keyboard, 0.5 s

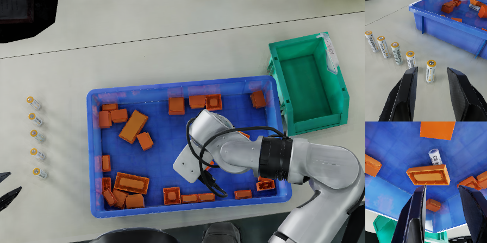R 69 851 198, 15 97 20, -77 -1 64, 31. L -309 846 110, 72 33 61, 65 0 -76, 29. Camera 932, 0 97 26, 100 0 0

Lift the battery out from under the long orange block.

R> a4 f6 s10 k1 q1 l1
